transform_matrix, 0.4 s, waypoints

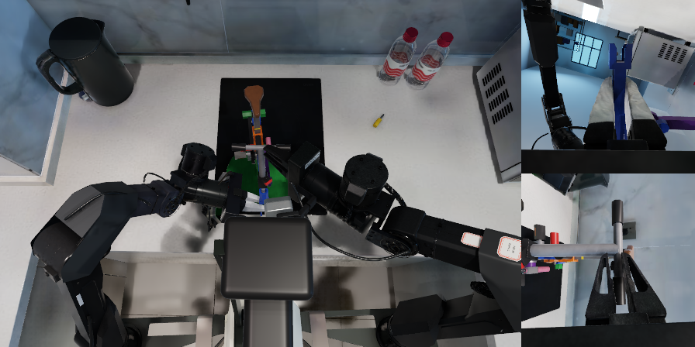R 308 -44 363, 67 71 -20, 28 1 96, 8. L 261 -23 164, -16 -93 -32, 96 -7 -28, 6. Camera 74 -20 929, 32 0 -95, -4 -100 -1
right matrix: -0.685 0.281 0.672 0.308 0.702 0.009 0.712 -0.044 0.194 0.960 -0.203 0.363; gripper: 0.008
left matrix: -0.236 0.959 -0.159 0.261 0.349 -0.069 -0.935 -0.023 -0.907 -0.276 -0.318 0.164; gripper: 0.006

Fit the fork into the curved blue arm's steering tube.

right matrix: -0.695 0.267 0.668 0.307 0.697 0.024 0.716 -0.043 0.175 0.963 -0.202 0.360; gripper: 0.000
left matrix: -0.236 0.959 -0.159 0.261 0.349 -0.069 -0.934 -0.023 -0.907 -0.276 -0.319 0.164; gripper: 0.000
